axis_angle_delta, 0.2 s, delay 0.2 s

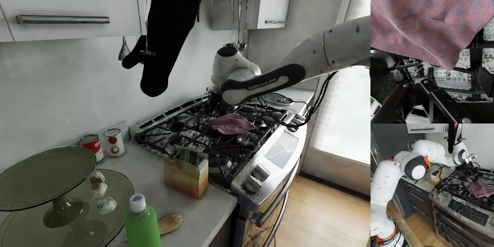R 812 -147 139, 38 -32 -87, 13 95 -29, 61. Camera 277 553 504, 66 -61 -44, -69 -72 -3

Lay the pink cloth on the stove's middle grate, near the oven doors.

position: -10.0 -1.0 7.0; rotation: 0.59 0.74 0.32 11.5; gripper: 6.1
